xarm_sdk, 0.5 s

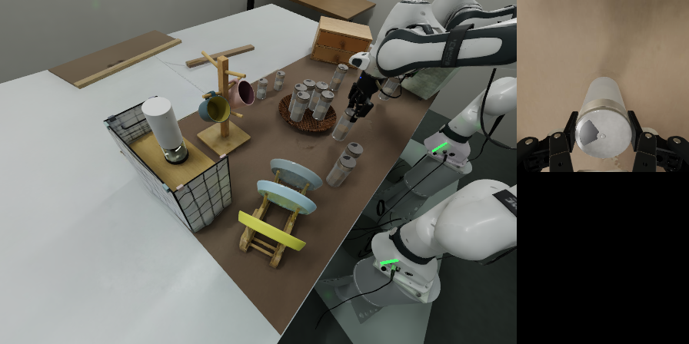R 393 -277 139, -2 -2 -100, -100 -2 2, 57. L 414 188 149, -3 2 -100, 67 -74 -3, 57. Camera 298 928 619, 32 -49 -81, -74 -66 11
right.set_servo_cartesian([393.0, -277.0, 139.0, 179.0, -1.0, -88.7])
right.set_gripper_position(554)
left.set_servo_cartesian([414.1, 188.0, 149.3, -178.3, 0.5, 41.9])
left.set_gripper_position(553)

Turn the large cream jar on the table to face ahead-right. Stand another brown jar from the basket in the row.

right.set_servo_cartesian([316.7, -279.6, 127.5, 180.0, 0.1, -120.6])
right.set_gripper_position(166)
left.set_servo_cartesian([332.8, 220.3, 144.3, -180.0, 0.0, 91.0])
left.set_gripper_position(166)
